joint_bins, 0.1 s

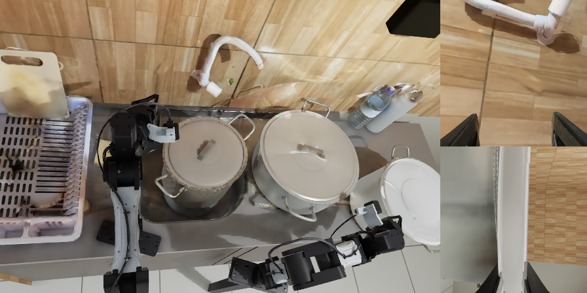R joints -61 79 41 29 -19 -92, 257 -578 233, 74 -65 -16, 11 -13 99, 15. L joints 22 48 57 -22 30 80, 298 258 368, 97 -15 -19, -22 -25 -94, 55. Camera -188 134 1161, 47 -9 -88, 23 -95 22

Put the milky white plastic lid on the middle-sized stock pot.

127 128 123 135 127 128 96 128 128 128 128 128 128 144
